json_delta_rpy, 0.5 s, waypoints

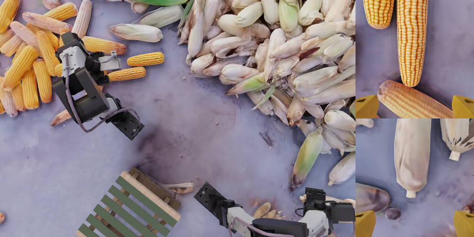R 245 -523 123, 19 -29 -94, -82 -57 1, 71. L 102 429 132, 21 -17 -96, -60 -80 1, 64. Camera 78 4 1186, 7 8 -99, 66 -75 -1

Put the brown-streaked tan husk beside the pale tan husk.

{"right": {"position": {"x": 4.3, "y": -4.1, "z": 10.8}, "rotation": {"roll": -1.1, "pitch": -1.2, "yaw": 0.0}, "grip": 0.76}, "left": {"position": {"x": 0.0, "y": -0.1, "z": -0.1}, "rotation": {"roll": 0.0, "pitch": 0.0, "yaw": -0.1}}}
